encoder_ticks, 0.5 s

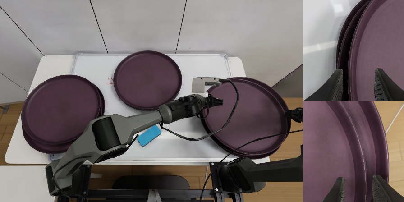R joints -66 97 -64 29 59 -70, 214 -571 142, 41 8 -91, -16 -97 -16, 25. L joints -65 132 -111 23 35 -71, 294 -232 135, 44 -50 -75, -28 -87 41, 28. Camera -1 -2 761, 42 -1 -91, -2 -100 0
1296,3153,1315,2380,2718,1247,25,1304,3554,785,2311,2448,1244,28

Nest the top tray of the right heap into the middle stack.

1303,3173,1346,2395,2666,1225,26,1306,3590,770,2324,2430,1239,28
